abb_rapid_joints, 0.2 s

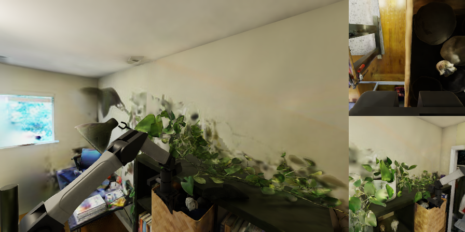R joints 3 146 110 -52 0 -88, 480 -19 -86, 3 0 -100, 100 2 3, 3. Camera 8 -454 417, 72 69 -6, 69 -72 4
MoveAbsJ [3.1,146.4,110.2,-52.2,0.4,-87.9], vmax, fine, tool0;
g_MoveTo 2.7;

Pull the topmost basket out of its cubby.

MoveAbsJ [3.8,143.5,111.2,-52.7,0.4,-86.3], vmax, fine, tool0;
g_MoveTo 0.0;
